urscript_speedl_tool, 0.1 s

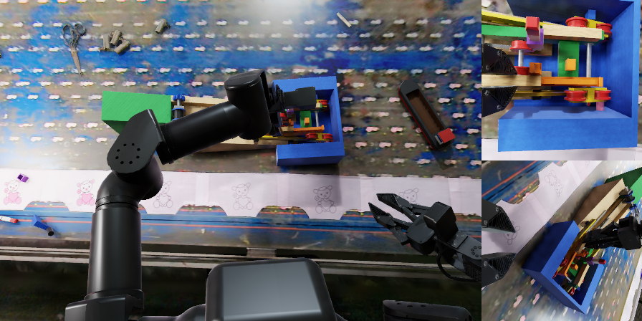R 276 901 110, -53 65 55, 72 0 70, 25. L 41 1007 347, 21 98 1, 5 0 -100, 14. Camera 1102, -7 97 24, 100 7 0

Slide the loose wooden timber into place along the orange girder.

speedl(in_tool([0.000, 0.000, 0.000, 0.00, 0.00, 0.00]), a=5) # right
rq_move(192) # right
speedl(in_tool([0.013, 0.000, 0.003, 0.00, 0.00, 0.00]), a=5) # left
rq_move(255) # left
